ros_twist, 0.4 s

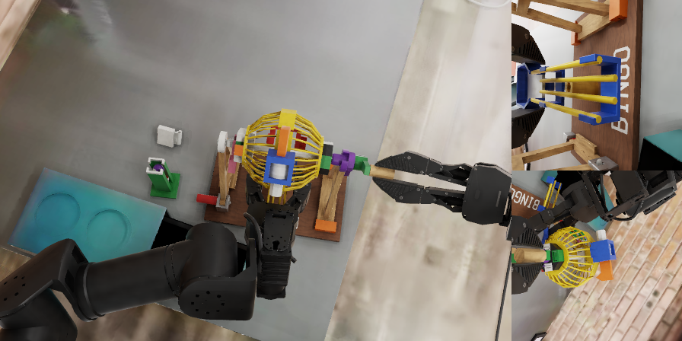R 421 -156 241, 33 90 -30, 85 -15 50, 17. L 471 -6 97, 81 -15 -56, 17 99 -2, 54. Camera 154 42 1013, 33 0 -94, -1 -100 0

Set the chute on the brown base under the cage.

right_twist: {linear: {x: 0.000, y: 0.000, z: 0.000}, angular: {x: 0.00, y: 0.00, z: 0.00}}
right_gripper: {position: 0.011}
left_twist: {linear: {x: -0.003, y: 0.002, z: 0.020}, angular: {x: 0.00, y: 0.00, z: 0.00}}
left_gripper: {position: 0.013}
